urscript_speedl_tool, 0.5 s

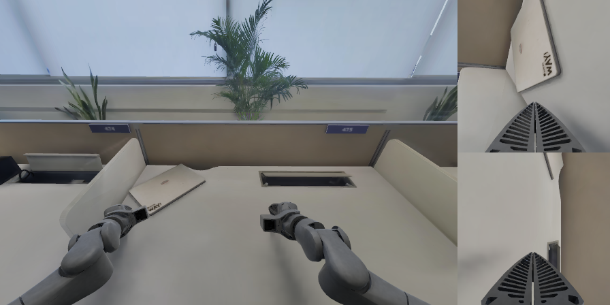R 173 587 510, -11 59 80, -1 -81 59, 0. L -407 599 511, -30 57 76, 30 81 -49, 0. Base. Camera 670, 0 53 85, 100 0 0

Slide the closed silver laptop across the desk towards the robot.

speedl(in_tool([0.000, 0.000, 0.000, 0.00, 0.00, 0.00]), a=5) # right
rq_move(255) # right
speedl(in_tool([0.000, 0.000, 0.000, 0.00, 0.00, 0.00]), a=5) # left
rq_move(255) # left
set_base([0.028, -0.008, -0.001])
